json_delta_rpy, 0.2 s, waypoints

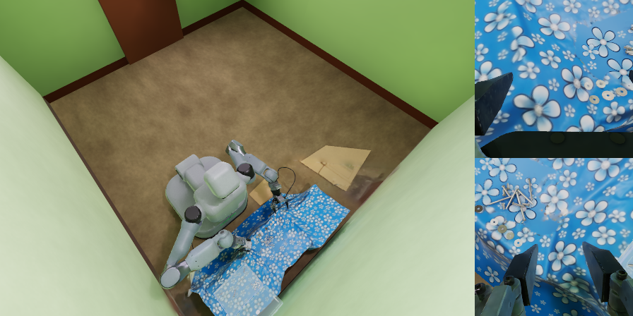R 328 -43 178, 39 36 -85, 68 -73 0, 43. L 295 320 108, 77 -26 -59, -29 -96 4, 101. Camera 440 -253 1860, -36 31 -88, 66 76 0

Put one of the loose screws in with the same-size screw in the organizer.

{"right": {"position": {"x": -9.7, "y": 29.8, "z": -11.5}, "rotation": {"roll": -1.0, "pitch": 1.0, "yaw": 3.9}, "grip": 0.28}}
